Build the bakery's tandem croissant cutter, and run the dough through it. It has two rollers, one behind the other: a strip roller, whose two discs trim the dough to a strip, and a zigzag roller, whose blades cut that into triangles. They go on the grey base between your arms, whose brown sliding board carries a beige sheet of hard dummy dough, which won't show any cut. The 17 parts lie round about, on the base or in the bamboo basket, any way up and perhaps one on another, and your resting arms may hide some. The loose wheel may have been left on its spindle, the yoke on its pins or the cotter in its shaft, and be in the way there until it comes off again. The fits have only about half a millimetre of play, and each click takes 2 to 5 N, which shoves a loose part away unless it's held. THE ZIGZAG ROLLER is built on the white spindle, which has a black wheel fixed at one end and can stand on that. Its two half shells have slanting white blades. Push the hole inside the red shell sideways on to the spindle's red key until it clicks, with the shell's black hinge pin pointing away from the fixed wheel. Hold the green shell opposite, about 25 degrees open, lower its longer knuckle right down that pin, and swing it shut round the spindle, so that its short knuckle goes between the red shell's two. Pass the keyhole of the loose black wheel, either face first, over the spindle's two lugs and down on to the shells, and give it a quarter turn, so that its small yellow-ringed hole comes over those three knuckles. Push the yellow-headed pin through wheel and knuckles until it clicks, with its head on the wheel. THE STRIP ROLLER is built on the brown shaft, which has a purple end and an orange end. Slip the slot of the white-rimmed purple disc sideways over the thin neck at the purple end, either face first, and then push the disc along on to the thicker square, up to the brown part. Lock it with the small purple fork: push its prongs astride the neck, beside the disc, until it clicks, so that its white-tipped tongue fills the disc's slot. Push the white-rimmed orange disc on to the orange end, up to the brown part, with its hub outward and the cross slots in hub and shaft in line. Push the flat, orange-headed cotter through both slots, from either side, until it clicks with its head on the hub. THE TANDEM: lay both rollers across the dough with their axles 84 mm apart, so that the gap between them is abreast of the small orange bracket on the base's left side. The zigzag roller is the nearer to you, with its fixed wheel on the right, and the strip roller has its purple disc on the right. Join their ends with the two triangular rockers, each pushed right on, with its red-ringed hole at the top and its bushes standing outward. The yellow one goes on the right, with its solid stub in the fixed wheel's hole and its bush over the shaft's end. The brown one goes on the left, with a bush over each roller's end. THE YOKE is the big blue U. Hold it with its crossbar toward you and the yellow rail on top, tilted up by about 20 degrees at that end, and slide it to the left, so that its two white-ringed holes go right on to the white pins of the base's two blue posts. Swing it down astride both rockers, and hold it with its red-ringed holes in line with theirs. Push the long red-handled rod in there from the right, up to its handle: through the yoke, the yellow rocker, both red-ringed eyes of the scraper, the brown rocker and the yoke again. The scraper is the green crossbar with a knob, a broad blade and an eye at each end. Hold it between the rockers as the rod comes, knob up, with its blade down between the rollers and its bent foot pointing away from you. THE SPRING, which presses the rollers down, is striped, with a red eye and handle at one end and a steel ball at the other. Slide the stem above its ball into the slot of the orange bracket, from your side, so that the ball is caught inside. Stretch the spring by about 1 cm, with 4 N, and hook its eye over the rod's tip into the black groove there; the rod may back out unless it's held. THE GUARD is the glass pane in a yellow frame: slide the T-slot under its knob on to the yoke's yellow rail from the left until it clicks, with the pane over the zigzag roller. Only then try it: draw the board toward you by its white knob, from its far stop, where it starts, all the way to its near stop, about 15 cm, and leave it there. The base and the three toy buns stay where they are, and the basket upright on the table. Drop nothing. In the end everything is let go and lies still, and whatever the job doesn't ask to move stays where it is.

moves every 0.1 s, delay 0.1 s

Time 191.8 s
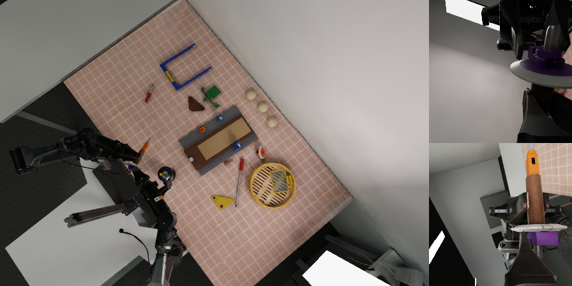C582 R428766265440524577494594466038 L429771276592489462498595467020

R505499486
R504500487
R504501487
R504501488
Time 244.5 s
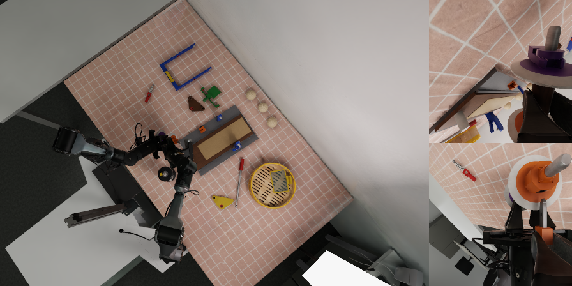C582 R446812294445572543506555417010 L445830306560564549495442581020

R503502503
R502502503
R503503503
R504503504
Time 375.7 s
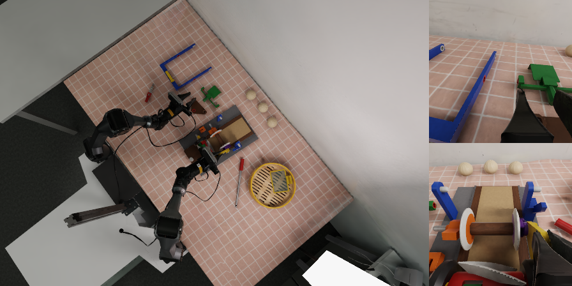C582 R511829288572550548555500417008 L475839362571525566569496427035

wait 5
L494499495
L488497489
L486501487
L488503489
L491504492500500498500
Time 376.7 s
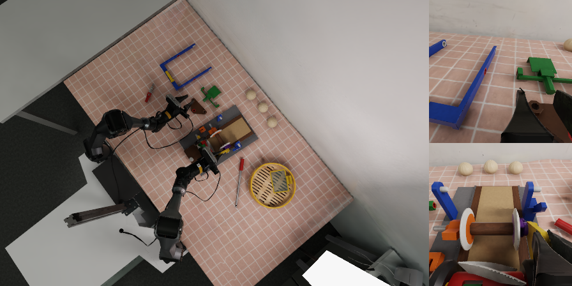C582 R511829288572550548555500417008 L471840359571527565568497427035

L493503494
L495502497
L497502498
L498504498
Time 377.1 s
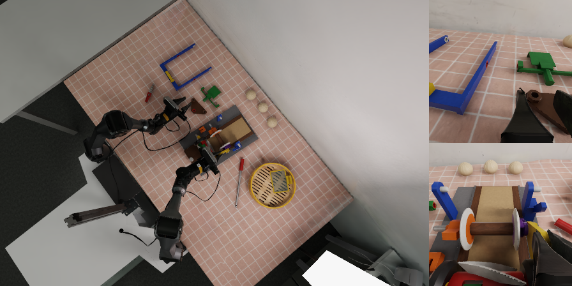C582 R511829288572550548555500417008 L469841357571527565569497427035

L498506497500500499500
L497509497
L497510497
L498507498
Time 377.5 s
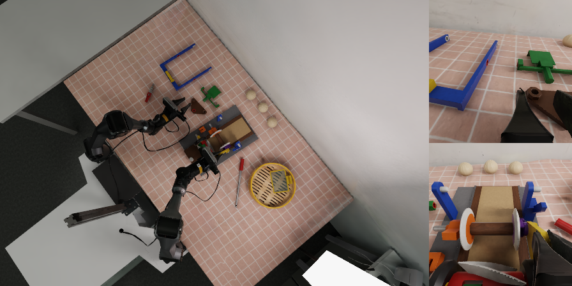C582 R511829288572550548555500417008 L468842356571526566569497427035

L499504498
L500503499
L500503499
L500503500
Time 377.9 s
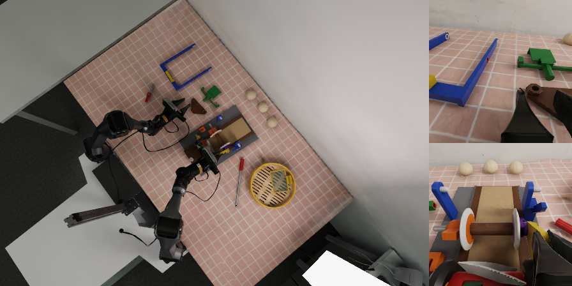C582 R511829288572550548555500417008 L468843356571526566569497427035

L500503500
L500502500
hold
hold
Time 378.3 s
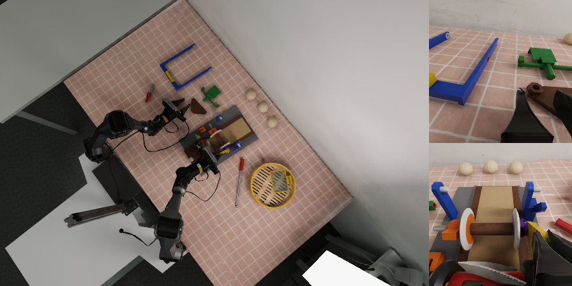C582 R511829288572550548555500417008 L467844356571526566569496428035

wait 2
L509502502501502503500
L517503504502503504500
L520504505502503505500
L518504508501502504500
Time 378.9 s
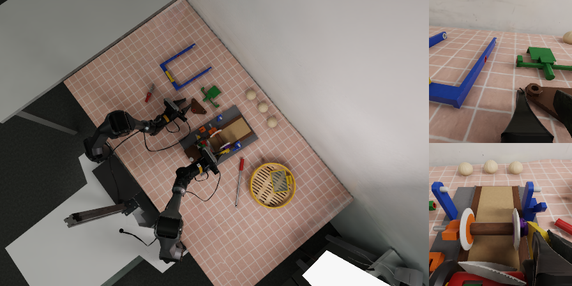C582 R511829288572550548555500417008 L470845356571527565568498427035

L514504509501501503500
L512503509
L510502509
L509501508
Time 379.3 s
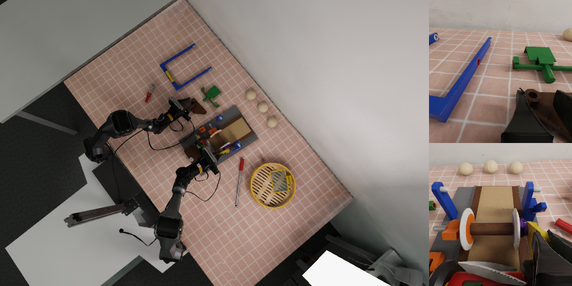C582 R511829288572550548555500417008 L474846358572528564567500426035

L508501507
L509501507
L509501507
L507501506
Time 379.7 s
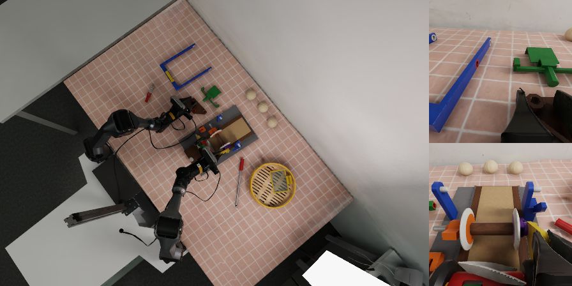C582 R511829288572550548555500417008 L476847359571528564567500426036

L504500505
L503499503
L503499503
L503499503
L503499503
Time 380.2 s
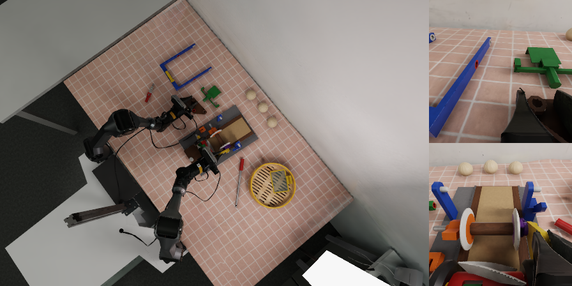C582 R511829288572550548555500417008 L477847360571528564567500426036

L502499502
hold
hold
hold
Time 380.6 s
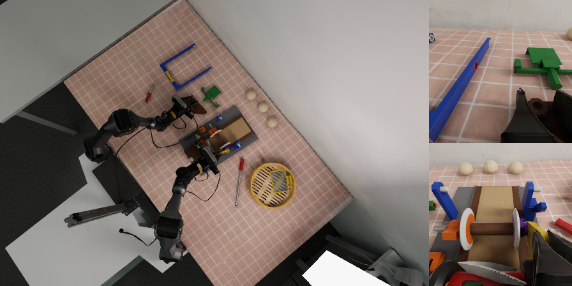C582 R511829288572550548555500417008 L477847361571528564567500425036

L500499500500500500465
L500499500500500500465
L500499500500500500480
L500499500500500500482
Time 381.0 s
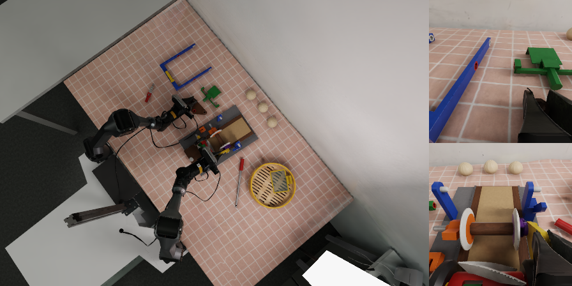C582 R511829288572550548555500417008 L477847361571528564567501425019

L500499500500500500482
L500499500500500500482
L500493500
L500487500
L500479500
L500471501
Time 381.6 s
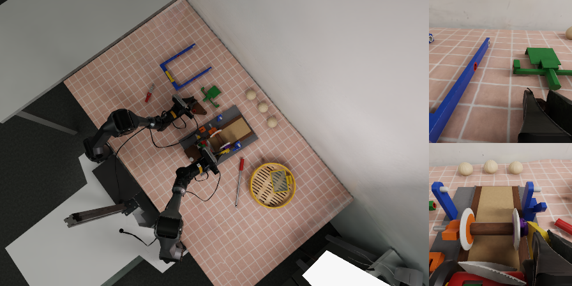C582 R511829288572550548555500417008 L478846360572530563566501425019

L499477501
L498487501
L497495501
L497497501
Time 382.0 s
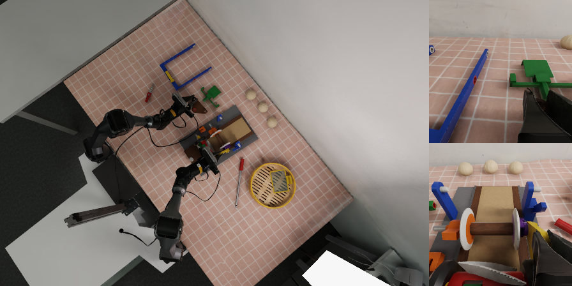C582 R511829288572550548555500417008 L479840360572529563565502424019

L497497501
L497497501
L498499500
hold
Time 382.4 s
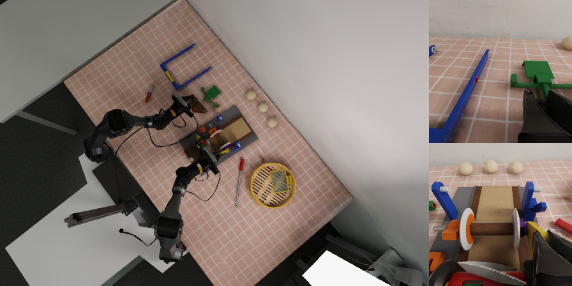C582 R511829288572550548555500417008 L478839360572529563566501425019

hold
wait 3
L502500502495500497490
L504501505489500496490
L505503507482499495490
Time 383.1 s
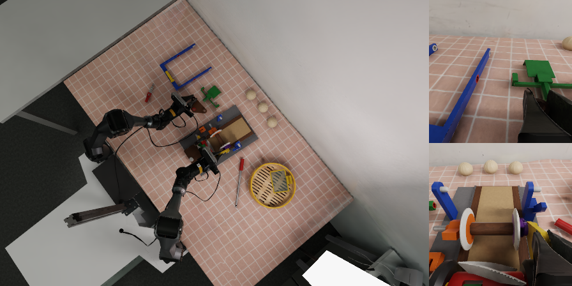C582 R511829288572550548555500417008 L477840361571530563567498426019

L508503508478499494490
L509502507477499494490
L508502507476498495490
L507502507476497498490
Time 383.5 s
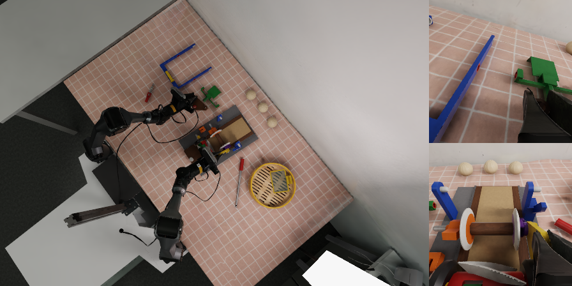C582 R511829288572550548555500417008 L478842364571540558569477431019

L505503507476497499490
L503503506476496501490
L501503506476495502490
L499502505477494504490
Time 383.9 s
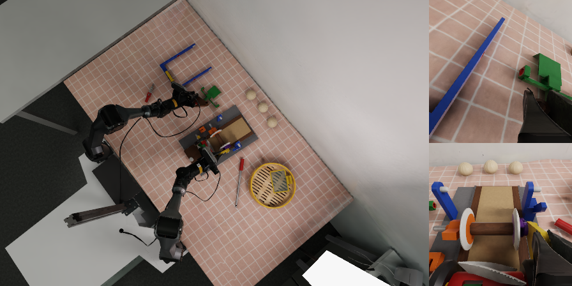C582 R511829288572550548555500417008 L479843366569553549572459444019

L497502503478493505490
L495501501478492507490
L493501499479491508490
L492501495479491508490
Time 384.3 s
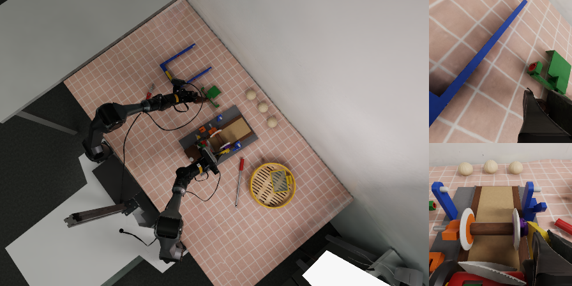C582 R511829288572550548555500417008 L478844367561568540579452462019

L492501491478490508490
L493500487478489508490
L494499483479488509490
L494499479479488509490
